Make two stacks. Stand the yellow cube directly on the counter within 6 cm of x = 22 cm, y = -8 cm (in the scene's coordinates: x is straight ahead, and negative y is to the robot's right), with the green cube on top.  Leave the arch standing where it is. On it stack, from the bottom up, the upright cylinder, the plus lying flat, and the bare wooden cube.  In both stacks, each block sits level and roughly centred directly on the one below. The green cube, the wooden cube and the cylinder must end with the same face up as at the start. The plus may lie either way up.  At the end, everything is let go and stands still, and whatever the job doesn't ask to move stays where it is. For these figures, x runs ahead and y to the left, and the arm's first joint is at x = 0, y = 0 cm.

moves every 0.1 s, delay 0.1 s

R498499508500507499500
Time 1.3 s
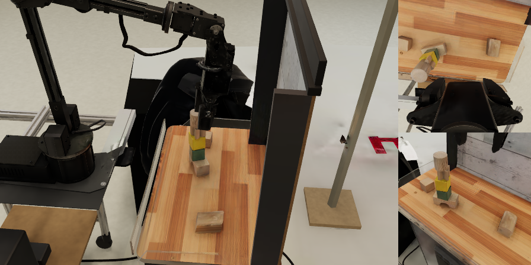C537 R499607403489599491490508599056

R493499516501513499500
R494498520502514498500
R494497524502514497500
R494499524502515497500
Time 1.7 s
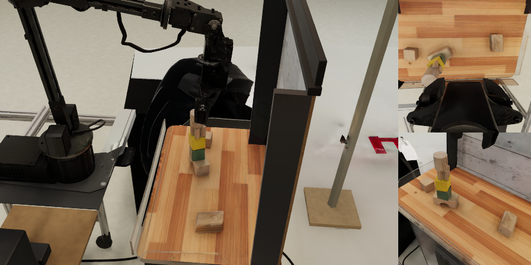C537 R499606407492599493511508599056

R493500523502514497500
R493501522501514497500
R493502523501514498500
R494502516502507499500
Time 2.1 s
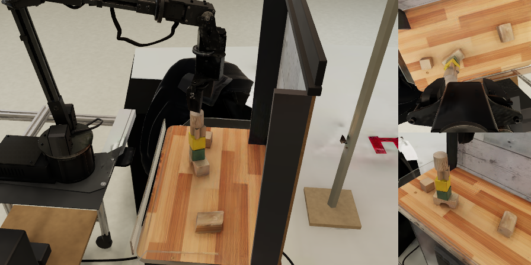C537 R498606417497600495537505593056

R494506511502506499500
R494509510501509499500
R494509512501507500500
R495506509501504500500
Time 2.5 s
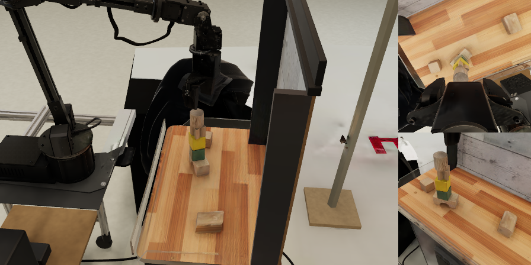C537 R498608420500600496546503589056

R495506505501504500500
R495509502501505501500
R496509501501505500500
R496509501501505500500
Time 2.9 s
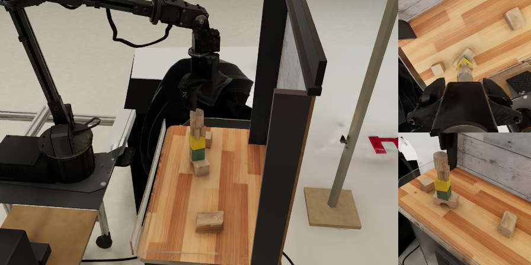C537 R498610422502600497553502585056

R495510501501506501500
R495506501501503501500
R496503501
R496502501
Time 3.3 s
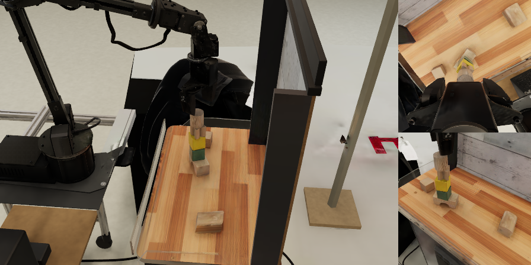C537 R498612421503600497557501582056

R496503501
R496502501
R495502501
R497501501
hold
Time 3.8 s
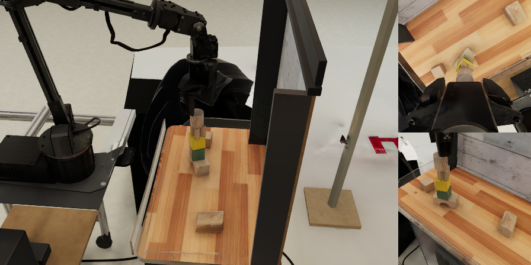C537 R497613422502600498557501582056

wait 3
R500511499
R500521498
R500522498
R500520499
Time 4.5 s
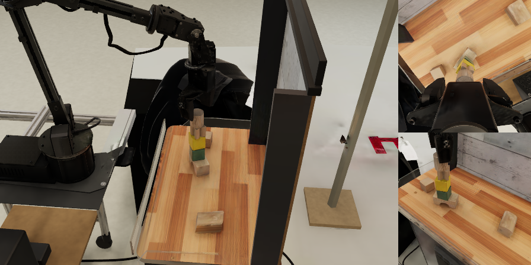C537 R497617422503600498557499582056

R500514499500500501487
R500510499500500501487
R500505498500500501463
R500503499500500501470
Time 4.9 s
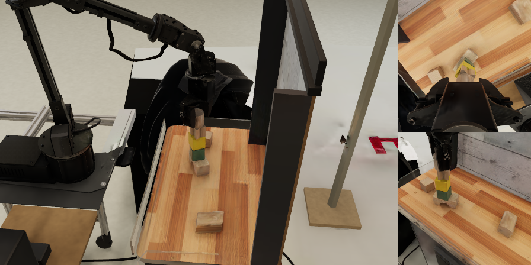C537 R497621422503600498557500582032

R500502499500500501483
R500502499500500501488
R500502499499500501488
R500502499499500501488
R501494499
R501486499
R505484495500501500490
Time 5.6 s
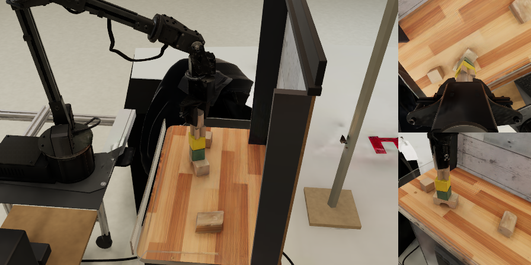C537 R496621422500600498557502582027

R511483491500502499490
R508489493
R503495495
R500497498
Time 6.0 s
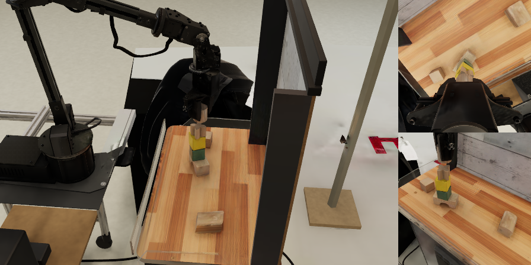C537 R498617421501600498558501581027

R500497498
R501497497
R501497498
R501498499
R501498499
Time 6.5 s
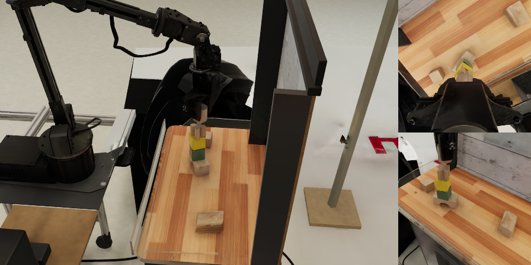C537 R498617420501600498558501581027

hold
R508500492500501500490
R515499484500503500490
R521509478500505500490
R522518477500505501490
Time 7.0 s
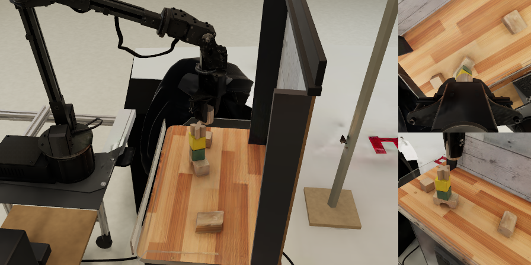C537 R503617415501600498560501580027

R514514485500504501490
R508521491500504499490
R506530493500503499490
R503533492500503501490
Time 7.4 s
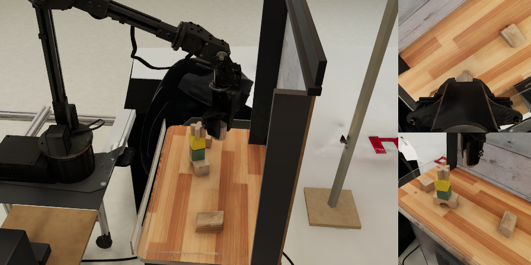C537 R508622411503600498564500577027

R499537494500504502490
R500537496500505501490
R499534498500505501490
R499530499500504501490
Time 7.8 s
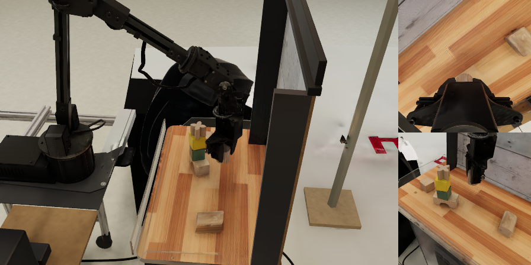C537 R510635409503600498566500575027

R498525500500504501490
R497521500500504501490
R498517500
R498514500
